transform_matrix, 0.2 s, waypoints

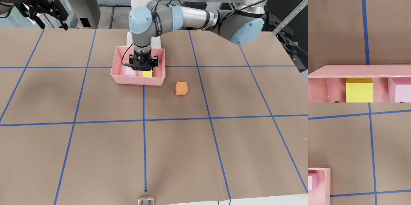R 309 -345 356, 0 0 -100, -8 -100 0, 88. L 336 4 143, -15 3 -99, -9 -100 -1, 87. Camera 801 8 698, -41 7 -91, 5 100 5
right matrix: 0.997 -0.076 -0.001 0.309 -0.076 -0.997 0.000 -0.345 -0.001 0.000 -1.000 0.356; gripper: 0.088
left matrix: 0.985 -0.091 -0.149 0.336 -0.088 -0.996 0.028 0.004 -0.151 -0.014 -0.988 0.143; gripper: 0.087

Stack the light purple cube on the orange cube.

right matrix: 0.997 -0.077 -0.002 0.309 -0.077 -0.997 -0.006 -0.345 -0.001 0.006 -1.000 0.357
left matrix: 0.991 -0.084 -0.108 0.299 -0.083 -0.996 0.014 -0.074 -0.109 -0.005 -0.994 0.089; gripper: 0.088
